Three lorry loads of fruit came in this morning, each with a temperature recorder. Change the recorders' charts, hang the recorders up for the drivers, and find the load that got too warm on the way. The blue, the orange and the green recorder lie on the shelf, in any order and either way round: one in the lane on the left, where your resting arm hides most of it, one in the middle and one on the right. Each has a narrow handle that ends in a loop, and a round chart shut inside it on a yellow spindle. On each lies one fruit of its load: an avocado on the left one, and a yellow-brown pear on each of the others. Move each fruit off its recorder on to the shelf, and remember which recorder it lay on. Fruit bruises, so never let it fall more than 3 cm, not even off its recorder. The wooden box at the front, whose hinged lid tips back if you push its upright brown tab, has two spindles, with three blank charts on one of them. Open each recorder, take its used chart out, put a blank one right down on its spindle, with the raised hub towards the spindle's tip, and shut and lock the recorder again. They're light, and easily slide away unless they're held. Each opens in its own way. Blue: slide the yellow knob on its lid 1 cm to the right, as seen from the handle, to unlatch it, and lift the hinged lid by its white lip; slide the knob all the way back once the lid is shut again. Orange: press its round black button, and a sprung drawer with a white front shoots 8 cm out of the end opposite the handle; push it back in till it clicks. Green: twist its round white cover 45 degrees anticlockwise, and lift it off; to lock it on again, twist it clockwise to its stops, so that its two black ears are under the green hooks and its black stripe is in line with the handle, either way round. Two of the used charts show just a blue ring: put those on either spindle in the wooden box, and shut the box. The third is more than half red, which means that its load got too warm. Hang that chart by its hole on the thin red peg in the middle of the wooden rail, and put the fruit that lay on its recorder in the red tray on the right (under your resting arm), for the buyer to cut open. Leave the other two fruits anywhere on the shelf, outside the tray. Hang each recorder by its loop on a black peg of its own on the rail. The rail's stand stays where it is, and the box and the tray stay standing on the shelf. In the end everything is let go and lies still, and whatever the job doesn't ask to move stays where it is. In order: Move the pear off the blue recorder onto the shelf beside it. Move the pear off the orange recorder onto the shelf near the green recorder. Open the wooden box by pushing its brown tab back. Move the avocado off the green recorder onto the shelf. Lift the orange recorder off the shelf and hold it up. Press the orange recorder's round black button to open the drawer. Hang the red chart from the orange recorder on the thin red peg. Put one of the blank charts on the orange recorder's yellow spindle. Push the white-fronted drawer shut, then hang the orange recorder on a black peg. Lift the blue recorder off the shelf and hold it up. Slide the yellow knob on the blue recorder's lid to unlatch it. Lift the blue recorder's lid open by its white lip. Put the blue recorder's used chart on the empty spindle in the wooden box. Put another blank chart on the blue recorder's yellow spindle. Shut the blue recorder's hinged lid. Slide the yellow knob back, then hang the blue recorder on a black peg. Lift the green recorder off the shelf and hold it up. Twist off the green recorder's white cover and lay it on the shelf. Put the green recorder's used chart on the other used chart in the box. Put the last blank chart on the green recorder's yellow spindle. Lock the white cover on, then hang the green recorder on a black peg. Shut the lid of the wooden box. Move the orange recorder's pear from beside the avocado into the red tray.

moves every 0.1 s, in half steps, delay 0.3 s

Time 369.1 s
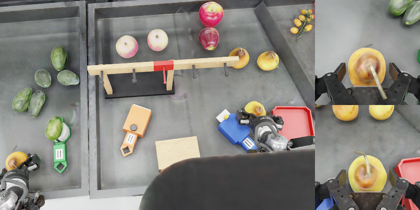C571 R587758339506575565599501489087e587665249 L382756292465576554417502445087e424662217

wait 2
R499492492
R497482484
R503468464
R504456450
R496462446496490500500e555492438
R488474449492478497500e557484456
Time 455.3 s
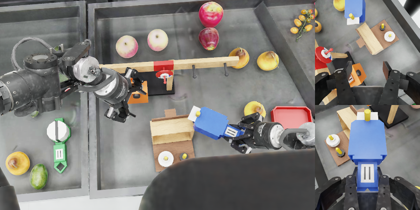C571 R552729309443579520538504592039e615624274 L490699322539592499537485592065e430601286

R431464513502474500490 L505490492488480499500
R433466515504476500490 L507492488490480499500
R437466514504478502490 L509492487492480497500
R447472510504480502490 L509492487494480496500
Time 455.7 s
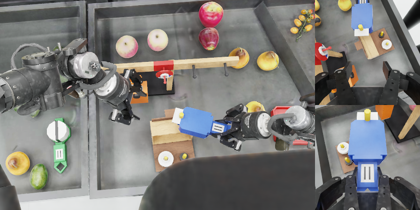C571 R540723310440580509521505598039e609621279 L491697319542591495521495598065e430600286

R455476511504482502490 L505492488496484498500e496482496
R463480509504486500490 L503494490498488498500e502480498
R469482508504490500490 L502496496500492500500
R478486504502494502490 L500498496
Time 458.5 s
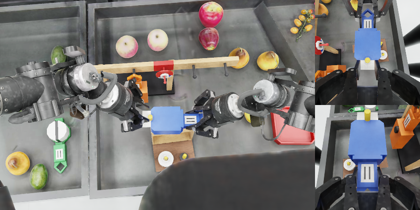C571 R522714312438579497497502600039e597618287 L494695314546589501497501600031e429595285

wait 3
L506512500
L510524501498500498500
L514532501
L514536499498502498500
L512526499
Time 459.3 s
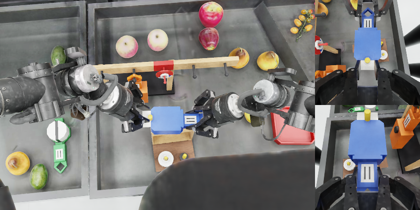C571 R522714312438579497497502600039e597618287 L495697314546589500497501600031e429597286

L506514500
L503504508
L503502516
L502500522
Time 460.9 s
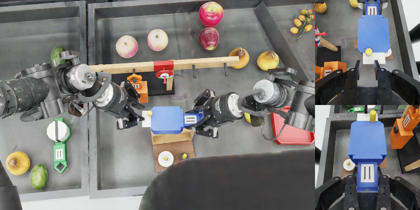C571 R522714312438579497497502600040e598618287 L489706317548588498499502600031e431603287

L516480501
L514452505
L514434507502500500500
L524422508
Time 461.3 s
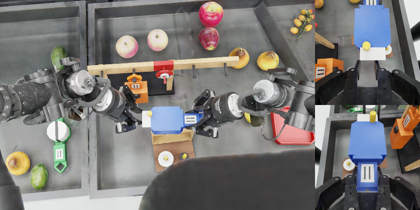C571 R522714312438579497497502600040e598618287 L490709317547588498498503600031e431604287

L532418506504500500500
L544422505e520444495
L552426506502502502500
L562440506
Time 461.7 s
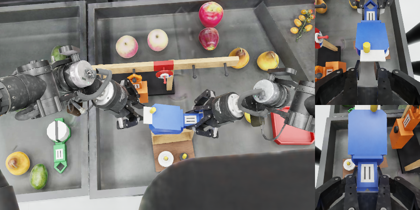C571 R522714312438579497497502600040e598618287 L493696317546589498498503600031e432596286

L572446505
L572460503502502502500
L572470503
L558482502
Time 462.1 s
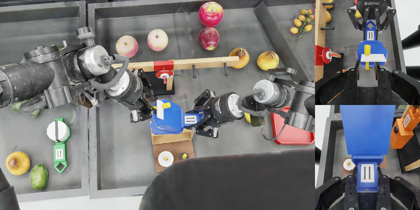C571 R522714312438579497497502600040e598618287 L504684317545589498498503600031e437588286

L542490501
L514492503
L496490502
L464492495502494498500
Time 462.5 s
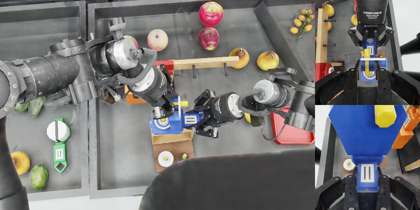C571 R522714312438579497497502600039e598618287 L515680317543590498498503600031e443586287

L441496488502488496500
L458496493500490498500
L474522494498488494500e460522495
L477548490501482490500e454542499
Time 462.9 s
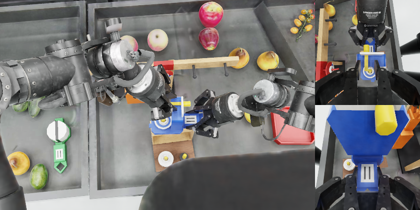C571 R522714312438579497497502600039e598618287 L508680316544590501494502600031e440586286

L471560480497480490500
L485558483497484492500
L495556492499488492500
L499552492498490494500
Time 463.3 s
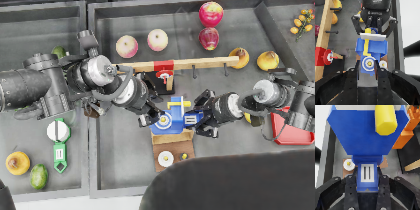C571 R522714312438579497497502600039e598618287 L503687315549587507484502599031e431590285

L498544494498492496500
L500532496500492496500
L500520498500494496500e490526499
L502518496e492522499
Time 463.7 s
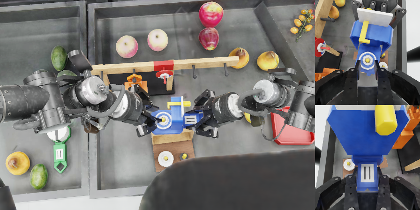C571 R522714312438579497497502600039e598618287 L502697313552585510476503597031e428598285

L502516500500496496500
L502514500
L502514500502498498500
L502514500502498498500
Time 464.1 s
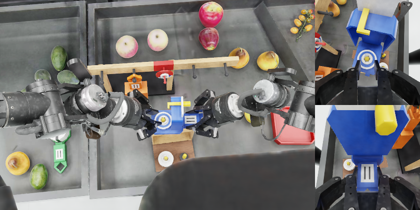C571 R522714312438579497497502600039e598618287 L502701313553584512473503596031e427602285

L502516500500496498500
L502510500
hold
hold
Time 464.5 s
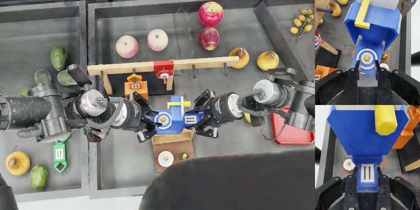C571 R522714312438579497497502600039e598618287 L502704313554583514471503596031e427605285

hold
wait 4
L500500502500500498536
L500500502500500498536
L498500500500500500524
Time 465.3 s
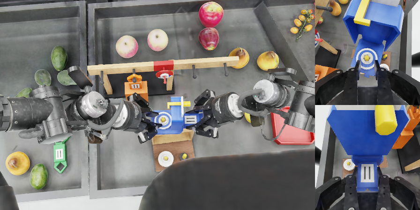C571 R522714312438579497497502600039e598618287 L502704313554583514471503596031e427605285

L498500500500500500507
hold
hold
hold
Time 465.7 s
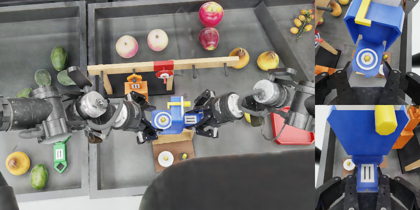C571 R522714312438579497497502600039e598618287 L502704313555583514471503596066e427606285

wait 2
L508512501
L514520503
L512516503
L512512503
L512512505
L512512503
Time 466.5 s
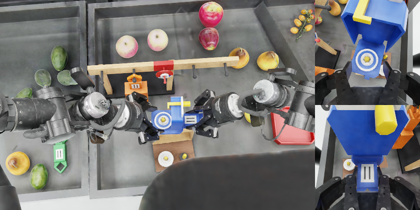C571 R522714312438579497497502600039e598618287 L503707313555583514471503596066e429608286

L510512503
L508508503
L508506505
L510508505
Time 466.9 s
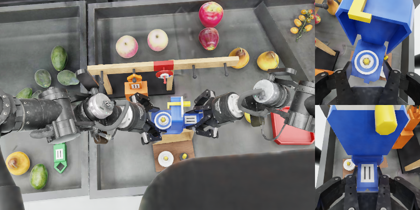C571 R522714312438579497497502600039e598618287 L505709314555583514471503596066e430610287

L508506503
L504502502
L502500504
hold
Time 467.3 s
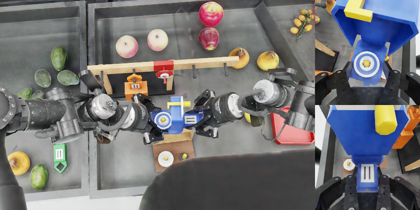C571 R522714312438579497497502600039e598618287 L506711314555583514471503596066e432611287

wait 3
L502498500500500498495
L500498500500500498495
L498500500500500500490
L498500500500500500490
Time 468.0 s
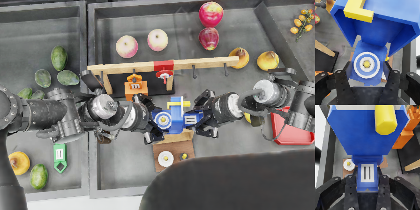C571 R522714312438579497497502600039e598618287 L507711314555582514471503596065e432612287

L500500500500500500490
L500500500500500500490
L500500500500500500490
L500500500500500500490
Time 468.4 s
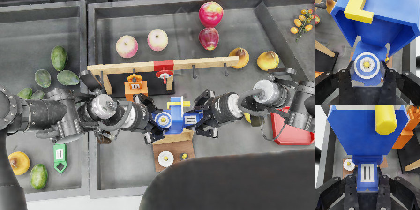C571 R522714312438579497497502600039e598618287 L507711314555582514471503596053e432612287

L500500500500500500495
L500500500500500500495
L500500500500500500495
L500500500500500500505
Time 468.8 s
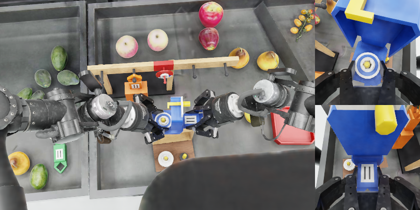C571 R522714312438579497497502600039e597618287 L507711314555582514471503596052e432612287

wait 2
L500494500
L500488500
L500474500
L498464500
L484462499
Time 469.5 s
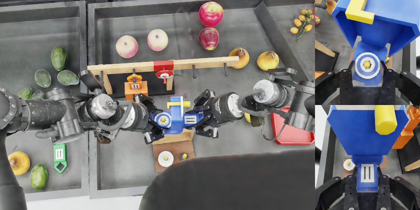C571 R522714312438579497497502600039e597618287 L506710314555582514471503596052e431610287

L472462496502498500500
L468478472508496503500
L472492446512494505500
L482500445506496502500
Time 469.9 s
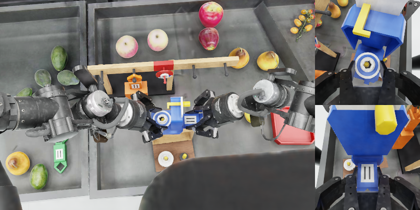C571 R522714312438579497497502600039e597618287 L504703313555582514470503595052e428606285

L492516445504494504500
L496530442507490509500
L501538426505492510500e506556500
L515548435503492510500e520572503
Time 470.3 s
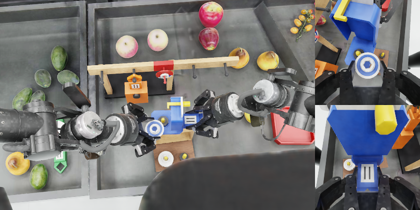C571 R522714312438579497497502600039e597618287 L499703305551582524466494594052e423606283

L530554446501490508500
L536558446502490506500
L525536466500494504500
L530536476498496502500
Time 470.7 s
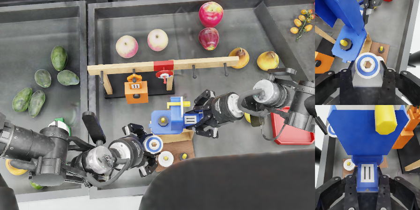C571 R522714312438579497497502600039e597618287 L501712294543585532459487590052e426617284

L539546491504494500500
L548556479502494500500e484650409
L516550471494490502500
L527546482492496497500
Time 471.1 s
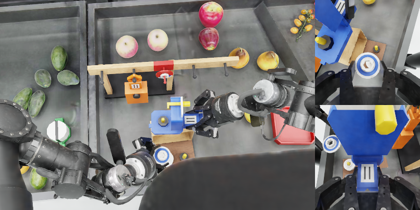C571 R522714312438579497497502600039e597618287 L509718291541584537458482589052e432631281

L540550503496498496500
L548554507496498496500
L530534500
L524532508494502494500e513520485
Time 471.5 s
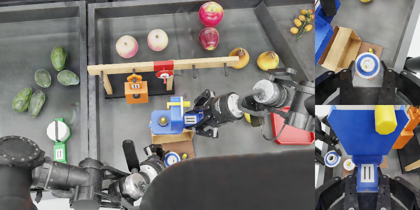C571 R522714312438579497497502600039e597618287 L515729289540585536453485587052e433647272

L523540516493504491500e511518485
L515542519490502493500
L517532515492502495500
L515524517496502496500
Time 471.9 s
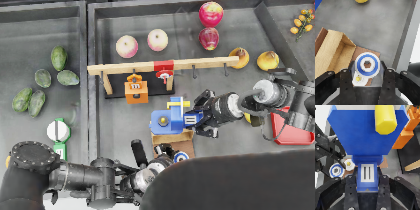C571 R522714312438579497497502600039e597618287 L521737291544584531454491589052e439651271

L511514509
L505512508498502498500
L506512506
L503512510496502498500e507508492
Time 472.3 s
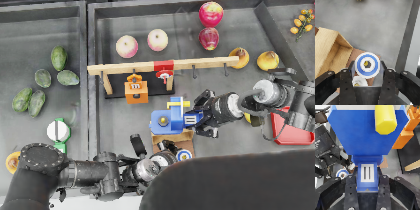C571 R522714312438579497497502600039e597618287 L523742293547584527455496589052e442652270

L505512508e507508492
L503514508496500498500
L508512507
L504508506
